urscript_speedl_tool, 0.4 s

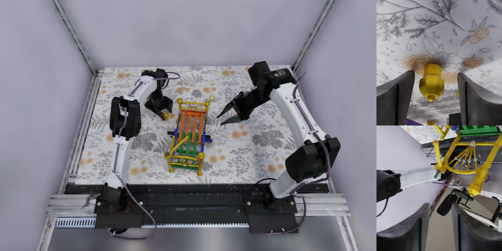R 113 674 425, -66 75 -2, 56 48 -68, 26. L -131 932 617, 1 100 0, 58 -1 81, 49. Camera 949, -2 86 51, 100 2 0

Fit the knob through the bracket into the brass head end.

speedl(in_tool([0.000, 0.000, 0.000, 0.00, 0.00, 0.00]), a=5) # right
rq_move(177) # right
speedl(in_tool([-0.001, -0.006, 0.013, 0.03, -0.01, 0.00]), a=5) # left
rq_move(104) # left
